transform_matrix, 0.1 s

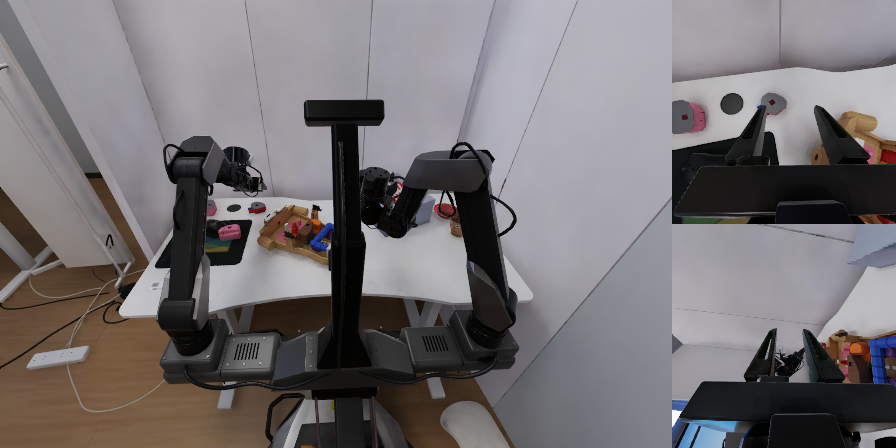R 360 -42 286, 99 17 -2, 0 -12 -99, 34. L 568 298 135, 76 -14 -64, -14 -99 5, 61. Camera -367 25 673, 79 -2 -61, -3 -100 0
right matrix: 0.171 -0.002 0.985 0.360 -0.978 -0.122 0.170 -0.042 0.120 -0.993 -0.022 0.286; gripper: 0.034
left matrix: 0.637 -0.139 0.759 0.568 -0.051 -0.989 -0.138 0.298 0.769 0.050 -0.637 0.135; gripper: 0.061

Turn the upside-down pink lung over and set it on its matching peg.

right matrix: 0.190 -0.002 0.982 0.346 -0.982 -0.022 0.190 -0.020 0.021 -1.000 -0.007 0.283; gripper: 0.035
left matrix: 0.605 -0.071 0.793 0.592 -0.013 -0.997 -0.080 0.359 0.796 0.038 -0.604 0.124; gripper: 0.062
